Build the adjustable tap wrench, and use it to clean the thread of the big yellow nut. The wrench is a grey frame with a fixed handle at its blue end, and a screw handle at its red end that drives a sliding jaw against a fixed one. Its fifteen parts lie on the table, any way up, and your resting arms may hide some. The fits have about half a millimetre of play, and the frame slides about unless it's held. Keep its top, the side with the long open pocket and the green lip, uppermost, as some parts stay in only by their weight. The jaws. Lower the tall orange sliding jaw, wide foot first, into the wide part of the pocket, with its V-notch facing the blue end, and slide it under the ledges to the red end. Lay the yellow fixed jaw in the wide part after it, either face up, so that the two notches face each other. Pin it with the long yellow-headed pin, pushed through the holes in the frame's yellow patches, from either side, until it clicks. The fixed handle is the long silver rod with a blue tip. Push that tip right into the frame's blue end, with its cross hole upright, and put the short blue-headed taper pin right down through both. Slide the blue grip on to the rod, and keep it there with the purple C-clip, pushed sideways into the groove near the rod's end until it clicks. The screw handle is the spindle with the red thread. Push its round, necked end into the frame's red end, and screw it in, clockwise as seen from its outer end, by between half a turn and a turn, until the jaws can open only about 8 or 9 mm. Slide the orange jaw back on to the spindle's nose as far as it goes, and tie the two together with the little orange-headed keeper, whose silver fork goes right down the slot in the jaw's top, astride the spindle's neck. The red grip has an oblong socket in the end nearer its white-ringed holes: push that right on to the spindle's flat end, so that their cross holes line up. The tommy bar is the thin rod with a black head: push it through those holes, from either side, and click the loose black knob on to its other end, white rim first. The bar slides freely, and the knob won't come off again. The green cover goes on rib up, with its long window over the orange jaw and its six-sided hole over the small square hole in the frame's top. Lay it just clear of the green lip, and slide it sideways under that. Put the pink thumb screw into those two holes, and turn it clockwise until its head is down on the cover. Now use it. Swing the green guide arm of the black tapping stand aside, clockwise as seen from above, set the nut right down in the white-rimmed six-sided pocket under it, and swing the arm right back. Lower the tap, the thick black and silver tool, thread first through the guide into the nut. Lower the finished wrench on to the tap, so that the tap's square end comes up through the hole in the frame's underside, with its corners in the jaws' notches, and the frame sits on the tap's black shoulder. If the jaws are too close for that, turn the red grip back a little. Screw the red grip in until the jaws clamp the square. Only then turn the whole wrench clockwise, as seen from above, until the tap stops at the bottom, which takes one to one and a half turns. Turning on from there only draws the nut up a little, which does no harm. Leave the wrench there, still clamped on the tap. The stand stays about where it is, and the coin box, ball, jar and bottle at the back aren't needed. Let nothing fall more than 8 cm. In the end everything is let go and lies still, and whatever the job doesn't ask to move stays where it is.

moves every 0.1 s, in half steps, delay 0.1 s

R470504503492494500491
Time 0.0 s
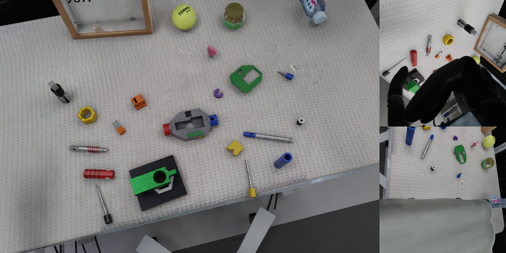C571 R608652314444577531483453586104e641583243 L405642274542571557485444581102e406578192

R441506506483488502491
R442504509485488503500
R444506509489492502495
R436508509491494502494
R426508509491494502500
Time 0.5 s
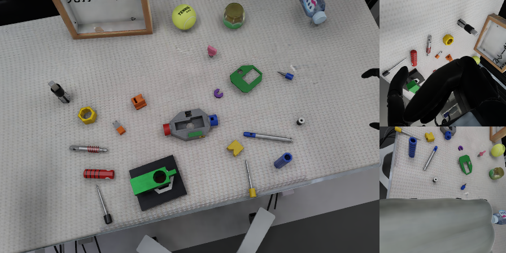C571 R595654315442579518476462589093e640579249 L405642274542571557485444581102e406578192

R453506505493496502500
R453504505495496503494
R443508507494498501494
R424508506493496504500
R453506505495496503500
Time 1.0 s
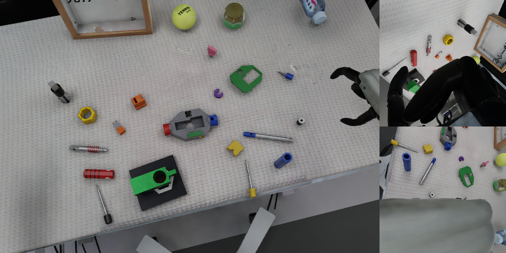C571 R580656317441580512473467590086e637582255 L405642274542571557485444581102e406578192

R453506505495496503493
R440508508494498501493
R422508506493496502500
R452504503495496503500
R454506503495496503494
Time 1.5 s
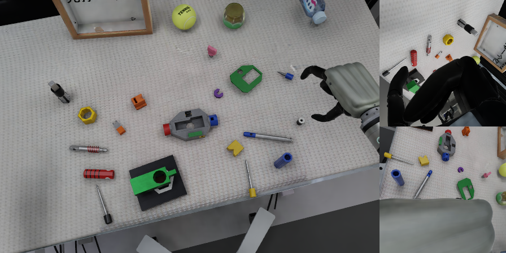C571 R566657319440580506470470591078e633587261 L405642274542571557485444581102e406578192

R440508508496498501494
R420508505493496504500
R452504505495498503500
R453504505496496501493
R441508506496496501493
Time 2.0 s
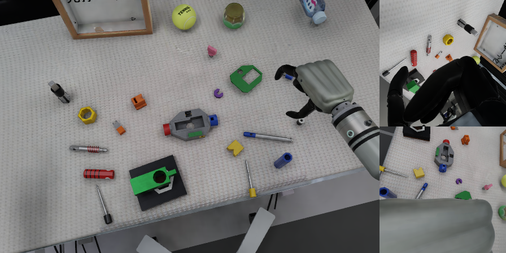C571 R553659321439579502468474591070e626592268 L405642274542571557485444581102e406578192

R424508506495496503500
R454508503
R455506506496498501494
R444510511494498501494
R424508508495496503500
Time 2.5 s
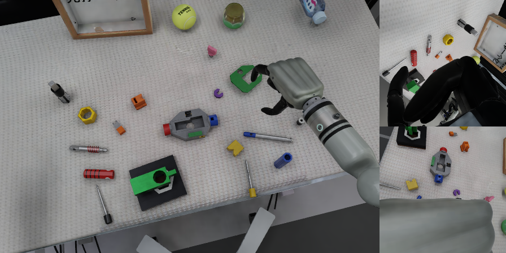C571 R539661322439579497466477591061e618596274 L405642274542571557485444581102e406578192

R454506503
R454506503496496501494
R442510509494496501493
R425510504493494502500
R454508503
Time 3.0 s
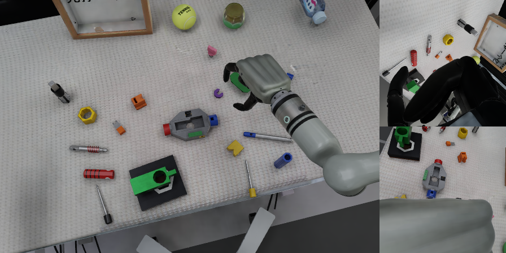C571 R524663324438578492463480591053e606599280 L405642274542571557485444581102e406578192

R454508503496498499494
R440512508496498499494
R423510504493494502500
R454508501496496501500
R454506501496498501494
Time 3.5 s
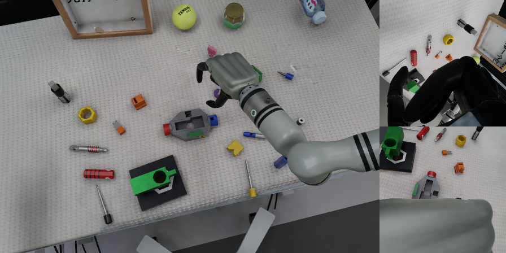C571 R509666326438577487461484591046e594601284 L405642274542571557485444581102e406578192

R441512506494498501494
R425512504493494502500
R454510501496496501500
R454510501496496501500
R441514506494496501500
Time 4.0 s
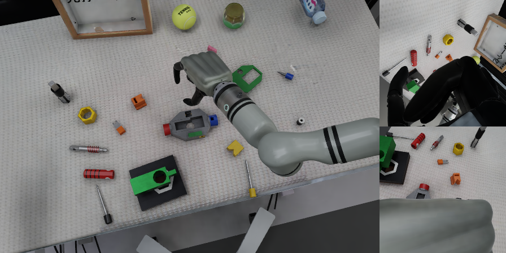C571 R496668328438576482459487590040e584602285 L405642274542571557485444581102e406578192

R425514502491492502500
R453510499494494501500
R457510500494496501500
R450514504494496501500
R447514499493494502500
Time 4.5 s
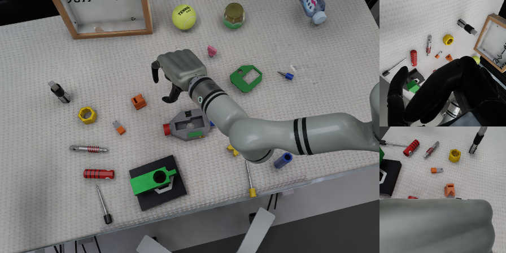C571 R483671330438575476455492589040e573603285 L405642274542571557485444581102e406578192

R455512499494494501500
R473508500
R480508497496496501500
R482514500493496502500
R482512500494496501500
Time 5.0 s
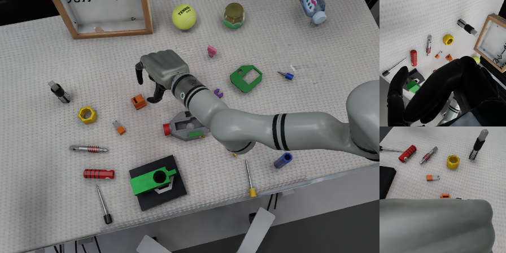C571 R475674330439573470452495588040e566603283 L405642274542571557485444581102e406578192

R484510498494496501500
R486508499496496501500
R488508499496498501500
R486508497496498501500
R486508497496496501500
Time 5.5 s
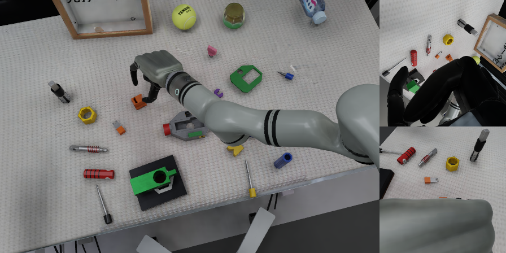C571 R471676331439571466450499586040e562603282 L405642274542571557485444581102e406578192

R492506498e488492499
R496502499e491490502
hold
hold
hold
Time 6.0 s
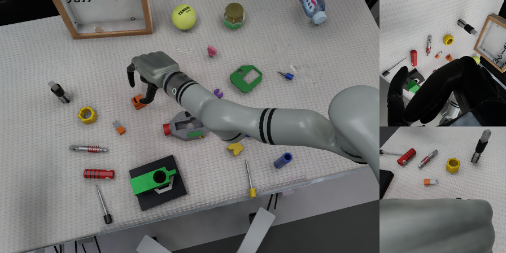C571 R470677330439571463448500586040e560603282 L405642274542571557485444581102e406578192

hold
R502514500
R504530501
R503538497
R501534496
R499530496
R499528496
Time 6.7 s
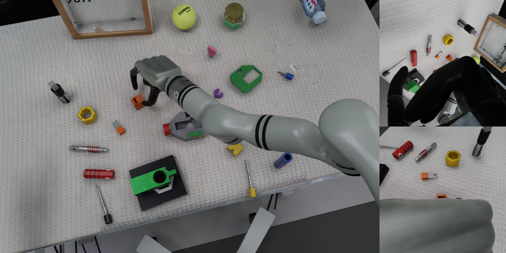C571 R471684331439571464449500586040e558607279 L405642274542571557485444581102e406578192

R498520493500500500483
R497510495500498498483
R497504497500498500475e490494500
R498502500500500500481
R500502498503498497486
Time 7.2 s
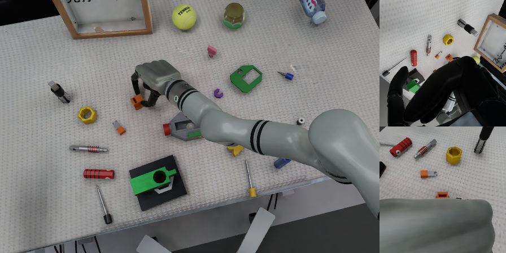C571 R470687331439570463449500586019e556610276 L405642274542571557485444581102e406578192

R500502498500500500486
R500502498500500500486
R500490498
R500480498
R501464504
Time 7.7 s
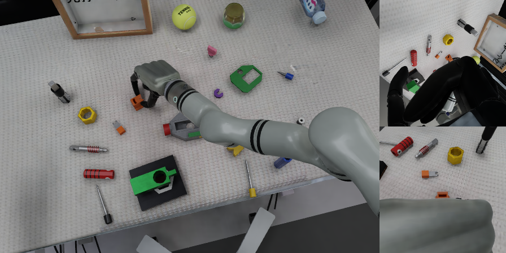C571 R470686330440571463448500585019e556608277 L405642274542571557485444581102e406578192

R502454507
R501470504
R501490504
hold
hold
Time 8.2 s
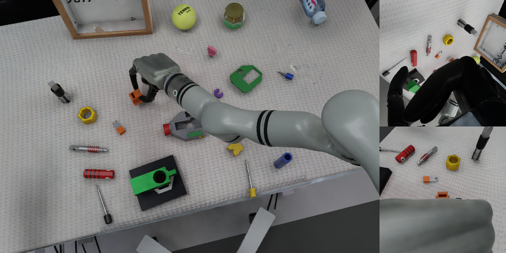C571 R470680331439571464448500586019e559603281 L405642274542571557485444581102e406577192

R526494488500510500490 L526510512489500493492
R553488478500520500490 L552520523479502487492
R550490490500518500490 L546516522484504488500
R550490496502514500490 L540518520489500493492
R555488485500510500490 L550524524489500493491
R560490482500510500490 L567524531488502489500
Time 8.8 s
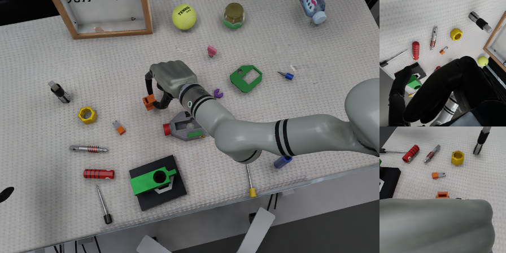C571 R481677325436570470458500591019e567601284 L415647279547574547482456588089e406575197

R538492495502508500490 L541514518493500494500
R537494491502508500490 L541514518496500493492
R549492483500508500490 L550522524493500494492
R562494482500510500490 L567524531492502492500
R539494493502508500490 L543516519496502493500
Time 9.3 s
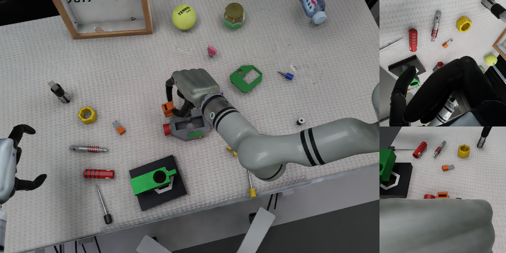C571 R493676321434570475465500594019e576601286 L428652284551575542480463591080e406579202

R537500491502508500490 L541516518496500493492
R547502483500510502490 L552522525493500496491
R558506481500512500490 L569524531492502492500
R535500492502508500490 L543516519496500493500
R522508495500508500490 L541516518496500493492
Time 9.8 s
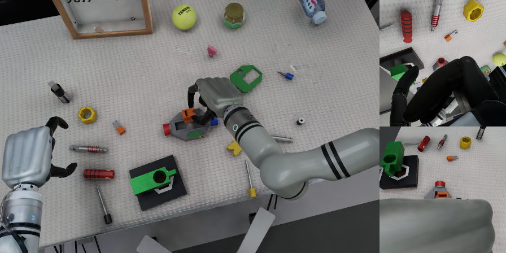C571 R504676317431570480472500596019e583604285 L440658290554575537479469593071e407586210

R522518493500510500490 L552522525493500494492
R526526488500512500490 L567524529493502494500
R515514491500508500490 L543516517497500495500
R504504499 L541516518496500493492
L547524526493500494491
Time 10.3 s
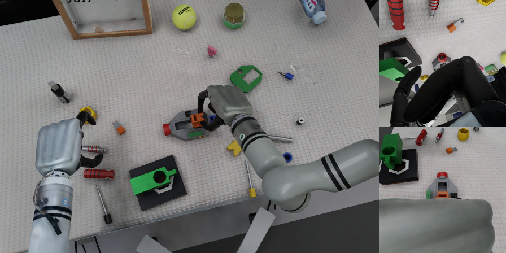C571 R509680315430570486480500598019e584608283 L452663295557575533479475594061e411594217

L565526530493502494500
L541518516495500497500
L541516516495500495492
L550524524493500494492
L565528528492502492500
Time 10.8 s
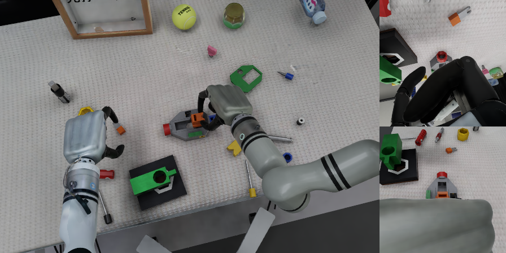C571 R509680315430570486480500598019e584608283 L463669301560575528478481596048e417600226

L541518516493500494500
L537520515493500494500
L540526520491500494500
L549524518491502494500
L540520514493502494500
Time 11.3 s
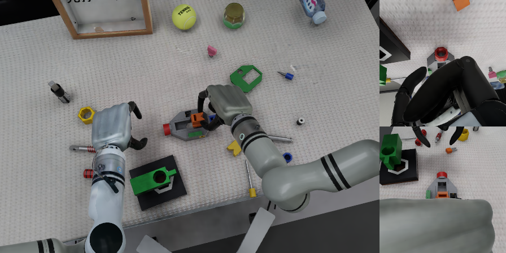C571 R509680315430570486480500598019e584608283 L475675306564573523477489597047e424605233

L523512508
L517512506497500497500
L517514508495500497500
L519512507493502496500
L515510506495500497500
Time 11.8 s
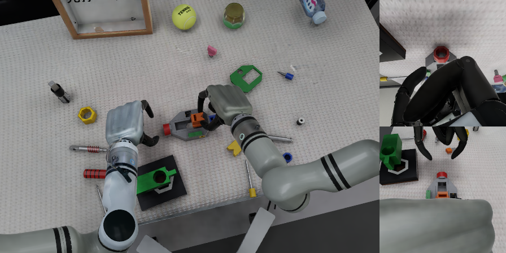C571 R509680315430570486480500598019e584608283 L480679308567572519478495597047e428607237

L513508505497500497500
L512510503497500497500
L511510505497500497500
L511510505495500495500
L510504502
